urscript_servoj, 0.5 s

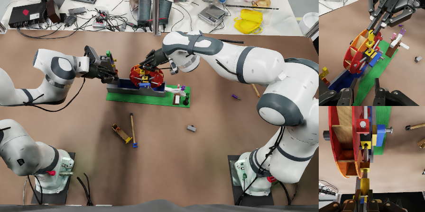R joints 63 18 -15 -108 76 148 83, 451 74 282, 5 77 -64, -100 8 1, 15. L joints -44 -23 8 -156 -75 157 85, 386 213 273, 25 -70 -67, -85 -49 20, 33. Camera -186 -5 1092, 45 -1 -90, 1 -100 2
servoj([1.0941, 0.3177, -0.2573, -1.8885, 1.3289, 2.5819, 1.4501]) # right
rq_move(211) # right
servoj([-0.7699, -0.4065, 0.1471, -2.7144, -1.3066, 2.7433, 1.4877]) # left
rq_move(160) # left

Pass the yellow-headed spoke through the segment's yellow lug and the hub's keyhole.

servoj([1.0920, 0.3098, -0.2569, -1.8955, 1.3303, 2.5816, 1.4461]) # right
rq_move(255) # right
